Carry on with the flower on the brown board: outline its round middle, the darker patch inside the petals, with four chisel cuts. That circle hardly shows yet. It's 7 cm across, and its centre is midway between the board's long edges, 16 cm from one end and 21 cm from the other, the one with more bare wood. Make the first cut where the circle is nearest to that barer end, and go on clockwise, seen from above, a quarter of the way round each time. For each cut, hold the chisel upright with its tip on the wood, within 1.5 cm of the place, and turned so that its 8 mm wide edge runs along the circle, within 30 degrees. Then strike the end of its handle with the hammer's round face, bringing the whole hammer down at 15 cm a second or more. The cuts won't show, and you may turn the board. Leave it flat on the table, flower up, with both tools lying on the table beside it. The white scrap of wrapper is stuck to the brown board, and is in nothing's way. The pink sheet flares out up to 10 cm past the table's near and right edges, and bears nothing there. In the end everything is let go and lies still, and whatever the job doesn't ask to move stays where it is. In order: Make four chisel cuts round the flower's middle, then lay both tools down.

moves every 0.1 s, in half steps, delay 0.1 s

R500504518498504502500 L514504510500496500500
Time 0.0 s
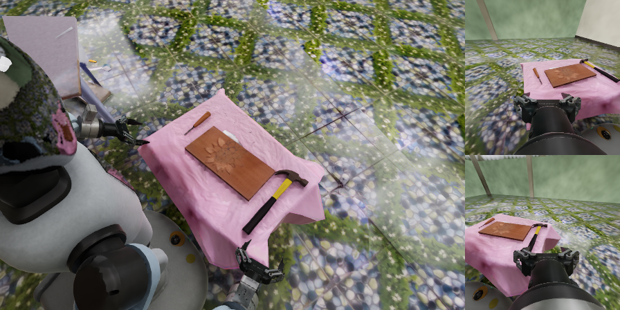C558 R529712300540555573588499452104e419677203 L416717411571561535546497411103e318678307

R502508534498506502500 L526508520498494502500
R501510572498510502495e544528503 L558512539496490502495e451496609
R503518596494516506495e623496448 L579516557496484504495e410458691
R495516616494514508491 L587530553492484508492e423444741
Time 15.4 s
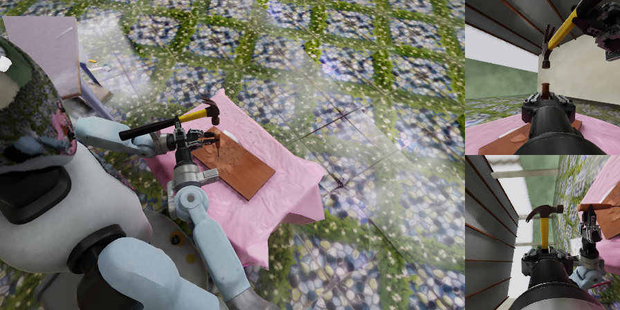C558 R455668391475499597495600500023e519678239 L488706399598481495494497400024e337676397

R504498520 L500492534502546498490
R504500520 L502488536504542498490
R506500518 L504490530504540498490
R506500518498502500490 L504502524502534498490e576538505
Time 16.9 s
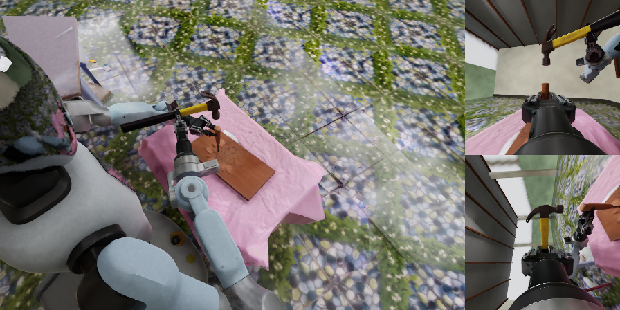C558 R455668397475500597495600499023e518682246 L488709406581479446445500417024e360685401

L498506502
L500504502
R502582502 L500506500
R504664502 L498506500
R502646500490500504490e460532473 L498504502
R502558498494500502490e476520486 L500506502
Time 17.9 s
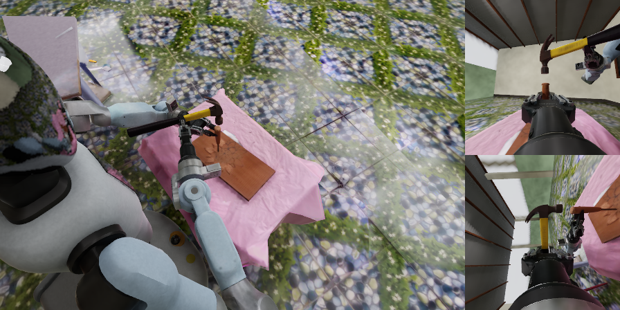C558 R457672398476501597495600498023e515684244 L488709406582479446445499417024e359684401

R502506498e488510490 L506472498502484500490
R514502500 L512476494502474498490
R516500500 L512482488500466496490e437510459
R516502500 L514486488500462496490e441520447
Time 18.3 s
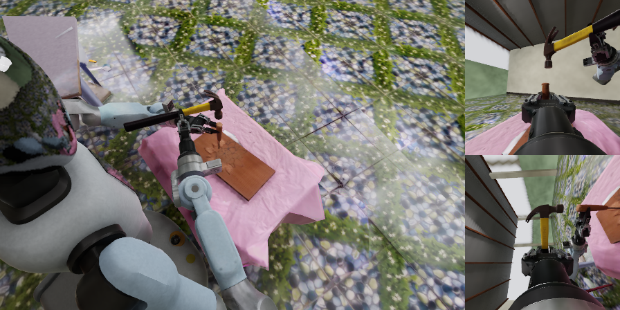C558 R458668398475500597495600499023e515685244 L490707409590482461460499408024e351682399

R516500502 L514484488500456494490
R518498502 L518482490502454494490
R518498502 L518482486500454496490
R518500502 L520480490500450494490e483554410
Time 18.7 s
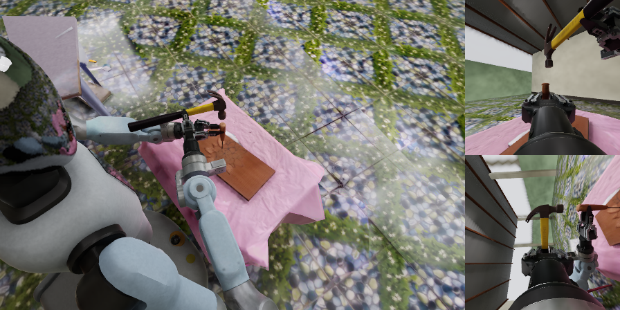C558 R461669398475500597495600499023e516683243 L493708410598482495495500400024e341687388

R518500502 L520478486500452494490e499568394
R518498500502500502490 L518480494498452494490
R518498500 L516478500500456494490
R518500502 L516480498498458494490
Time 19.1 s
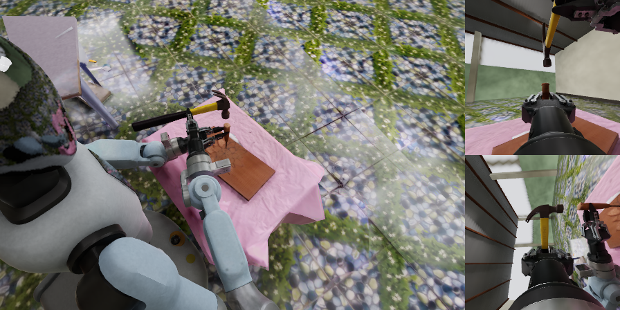C558 R464668399475499597494600500023e516682242 L497708410593480530531502405024e342698370

R516502502 L514492498498464496490e545546415
R516498502 L514502494500470496490
R514498500 L506514502500484496490
R510498500e494504494 L502520502
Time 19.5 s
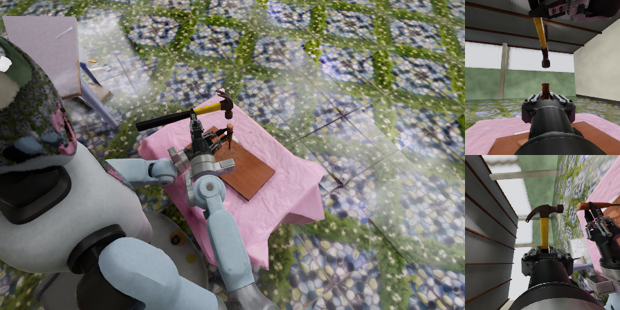C558 R467669399475499597494600499023e517681241 L500708409583479552553500415024e350707355

R504500500e494506496 L500508504
L500506504
L500506502
L500506502
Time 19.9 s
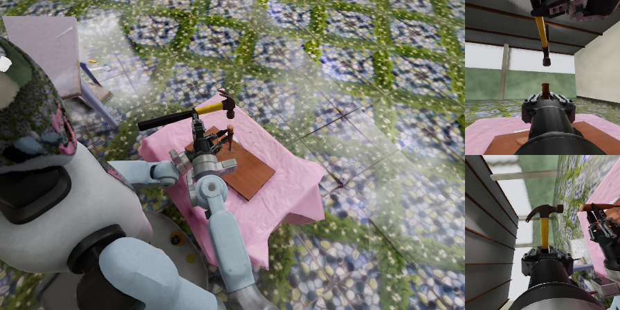C558 R468668399475499597494600500023e516682240 L500709410582477552553500416024e351707354

L500506502
L500506502
L498506502
L498506502
R500580504 L500506502
R502658508 L500506502
R504638506492502502490e460534489 L498506502
R508552502e478518492 L498506502
R510430502498502502476 L498506500
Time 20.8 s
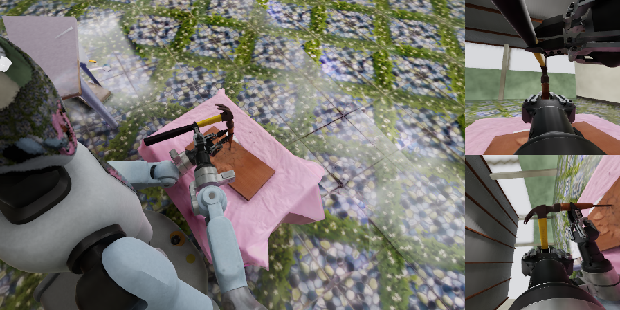C558 R467687400475497597494600501024e511686239 L500709410582477552554500416024e351707354

R506352500498500500476 L498504500
R500368498506500498476 L498504502
R494438496508498498490e496506504 L498506502
R496506498e488512496 L498506500
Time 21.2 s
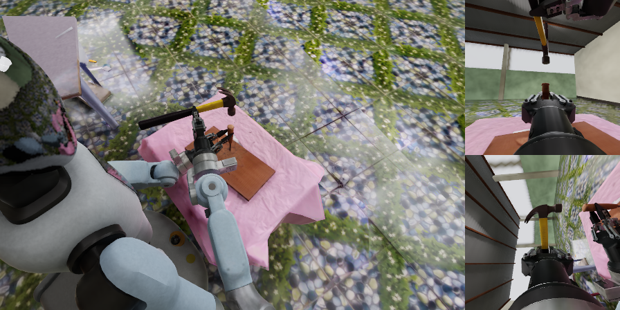C558 R468667400475497597494600501024e514684241 L500709410582477552554500416024e351707354

R504502500 L498504500
R504498500 L498506502
L498506502
L498504500
L498506500
R516506492494500496490 L498490504500498504490
R530512486490498494490 L496476506
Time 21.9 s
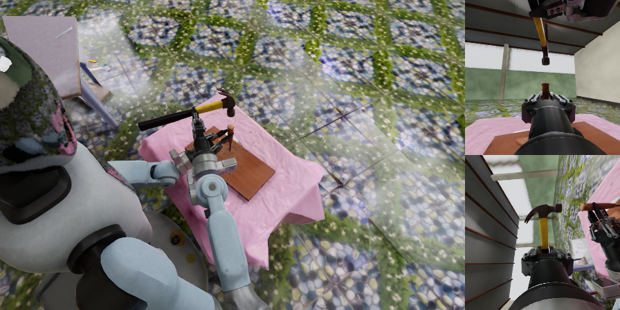C558 R468669400475499597494600499024e513684240 L500709410582478552554500416024e351707355

R560516471484496490490 L480462522502500514490
R581526459478496486490 L470450536504500522490
R597534457474498480490 L463448548506498526490
R593538459472494480490e520444464 L461460550502498530490
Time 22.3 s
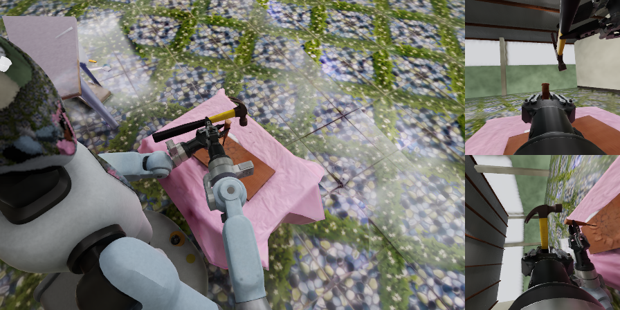C558 R481675393472515595502599485024e519674233 L496707415584491553554509416024e344703359

R590542461472494480490e514458476 L459472553498496530490e462472526
R590542465472498482490 L461472550498496530490e474478522
R582546467470496482490 L463484546492496530490
R578546469470496480490 L465486548488494528490
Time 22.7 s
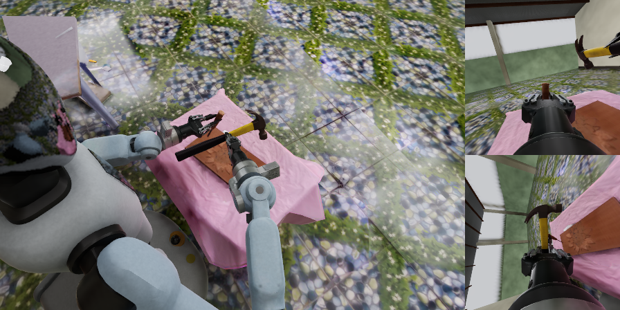C558 R497684384471539587516592464024e523664228 L487707426582516556552520417024e338698365

R572550471470496480490 L471490544486492526490
R564554471468496482490e514498526 L475492542484492524490
R562554473468496484490e512504532 L477498540480494522490
R560548477472494484490 L477500542480492522490e496418636
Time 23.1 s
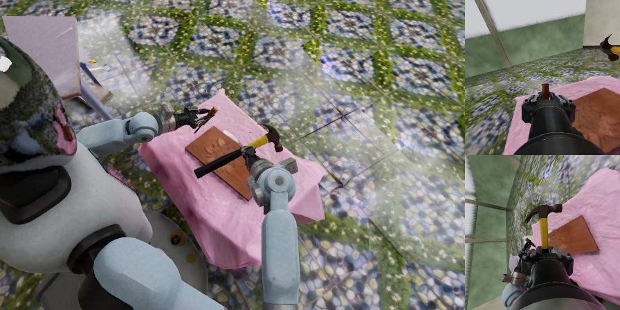C558 R511696377475563574530577444024e526661231 L480712434572542555552520417024e339694373

R558550479470494482490 L479504542480492522490e490372672
R554556477468496482490 L477516540478496526490e502362654
R550554479470496482490 L477518542478496526490
R552556477470494482490 L481516542478494524490
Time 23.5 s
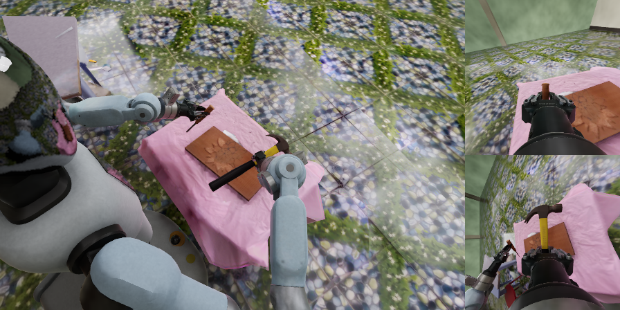C558 R521707371481581556542558430024e530660240 L474717441560565548553513416024e339674399

R550556477468494482490 L482518536476496522490
R550558477468496482490 L481518542478496522490
R548558477468494482490e521472550 L481522542476496522490
R548560475468494482490e523464552 L481522540474498520490
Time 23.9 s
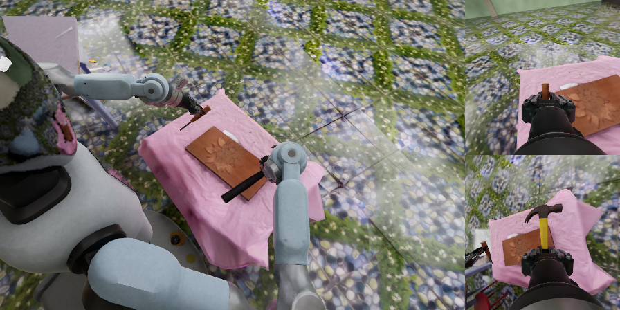C558 R531719367490593535552535422024e533660250 L470725446545583533554504416024e346652415

R552556475468496480490 L479522546476498520490
R552558475468496482490 L477522550476498522490
R538560480474496486490 L487526542482498518490e588386527
R532560484482498488490e508480536 L491530546490498516490e584422517
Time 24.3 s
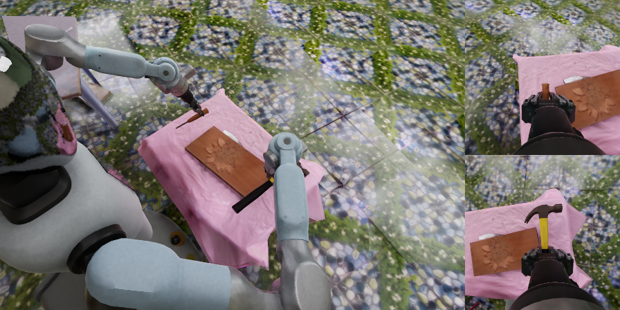C558 R539731362501599514559511420024e535656261 L466732450532594514555494416024e359629424

R518558488490500494490e508476520 L500542532496498508490
R514554490494500498490 L512548520
R510542492 L510542506
R506532492 L508528500e538486502
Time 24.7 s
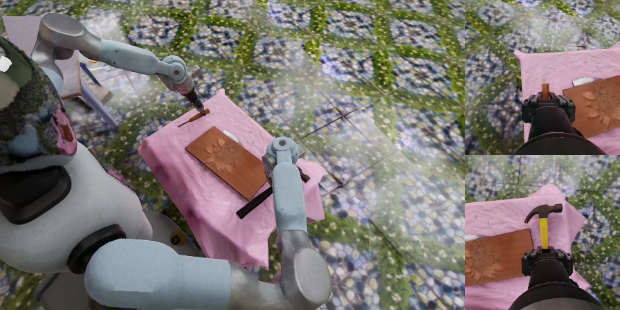C558 R542742361504600509560505420024e536654265 L467741456527596511556494418024e371622426

R504524494e508474508 L508518500e536474502
R504520494e512464508 L502514502
R512508492 L502508500
R514504490 L504502498
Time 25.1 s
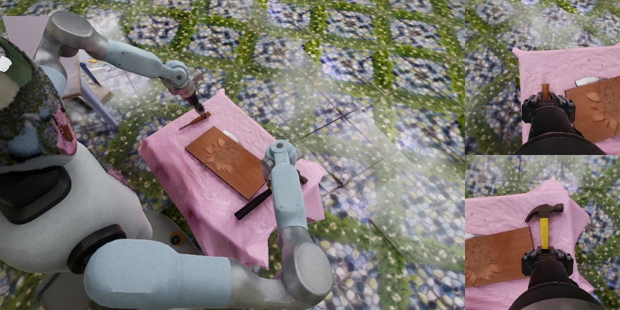C558 R541746362503600509560505420023e537652267 L467745456527596511556494418024e376620427

R510504490 L506498496
R508504492 L504498496
R510504492 L504498496
R508504492 L504498496
R506502494 L504498496
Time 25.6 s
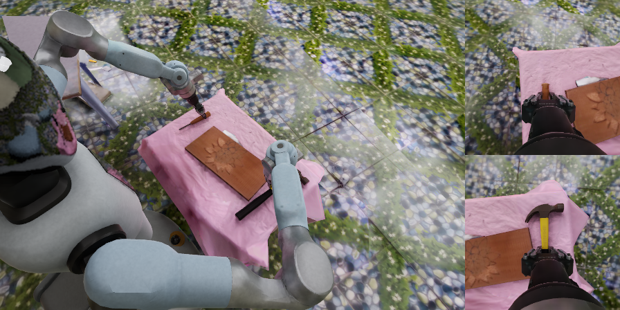C558 R542746361504600508560504420023e537651267 L467746457527596511556494418024e377620427

R502500496 L502498498
hold
hold
hold
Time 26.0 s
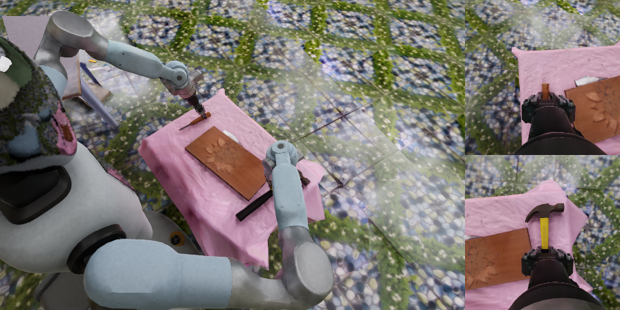C558 R542746361504600508560504420023e537651267 L467746456527596511556494417024e376620427

hold
R500500500500500500525 L500500500500500500525
R500500500500500500525 L500500500500500500525
R500500500500500500521 L500500500500500500521
R498502500500500500507 L500500500500500500507
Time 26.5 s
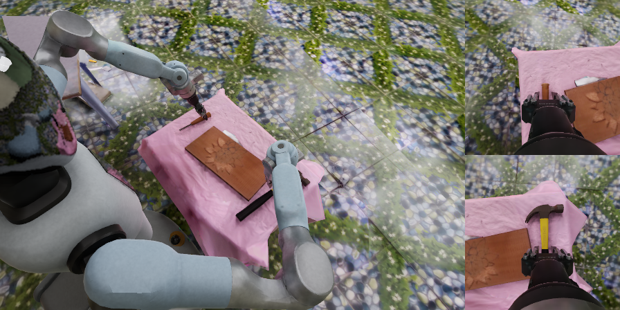C558 R543746361505600508560504420043e537651266 L467745456527596511556494417044e376620427

hold
hold
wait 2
R496482498 L494482496
R496462496 L490462494
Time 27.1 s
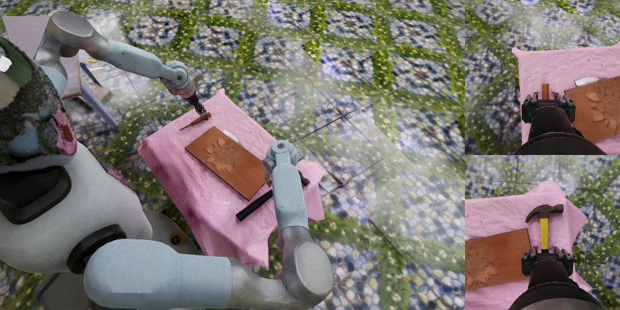C558 R542746360505600507560503420047e537650266 L467745456527596511556494417047e376619427

R500428498 L482434492
R498408498e516438488 L478414490e460442489
R500418502502500498540e514434492 L484424490500500500540e472440488
R502440498500500498540 L486442494502502500540
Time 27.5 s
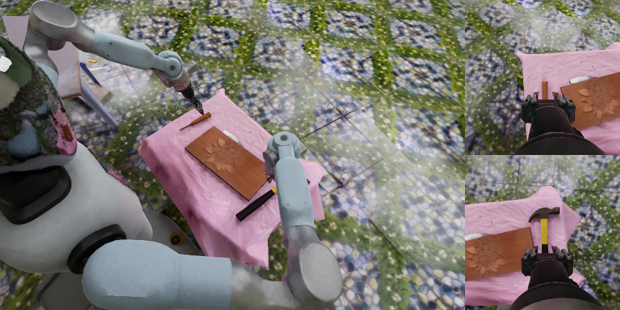C558 R541732360504600508559504420053e539644264 L464731454527596511556494417053e369612425

R500472496500500500540 L488476496500500500540
R502490500502500498526 L494494498500500500526e500490498
R500498500500500500514 L496502498498500502514e506492500
R498500500500500500505 L500500498498500502505
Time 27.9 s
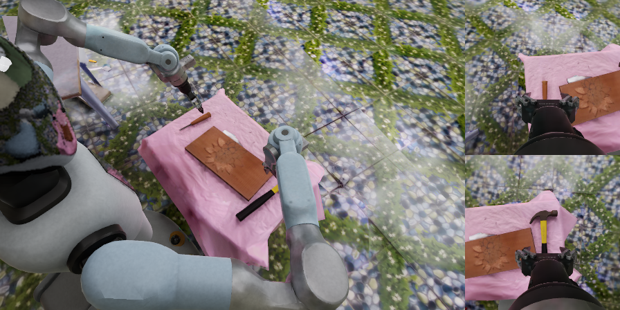C558 R541726359505600508559503420100e540639264 L462726454527596511555494417100e367608424

hold
hold
hold
hold
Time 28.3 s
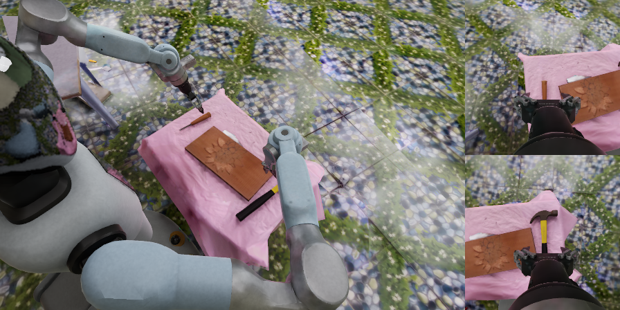C558 R541726359505600508559504419102e540639263 L462726454527596511555494417103e367608424

hold
hold
hold
hold
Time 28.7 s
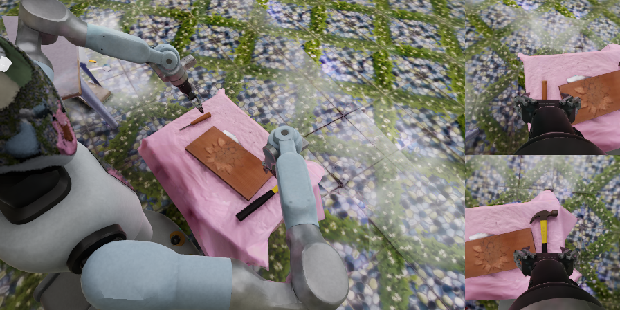C558 R541726359505600508559503419102e540639263 L462726454527596511556494417103e367608424

hold
hold
hold
hold
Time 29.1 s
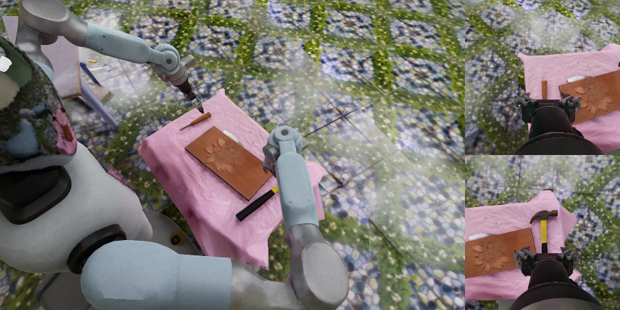C558 R541726359505600508559503419102e540639263 L462726454527596511556494417103e367608424

hold
hold
hold
hold
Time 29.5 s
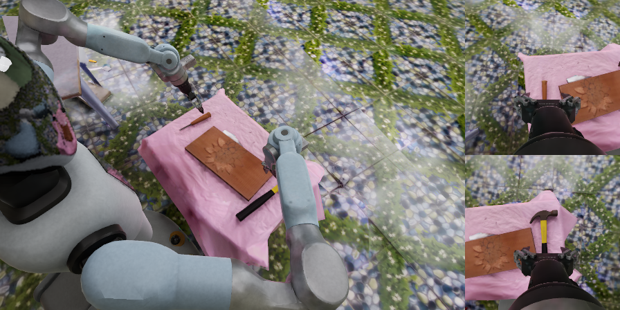C558 R541726359505600508559503419102e540639263 L462726454527596511556494417103e367608424

done
